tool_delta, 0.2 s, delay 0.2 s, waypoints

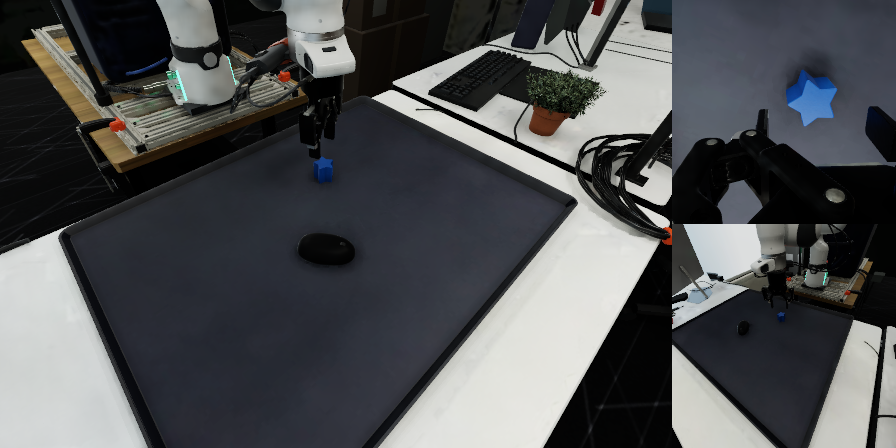R -15 382 581, 0 100 0, 38 0 93, 72. Camera 469, 2 72 69, 100 -3 0

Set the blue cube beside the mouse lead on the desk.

R497500526500500500499
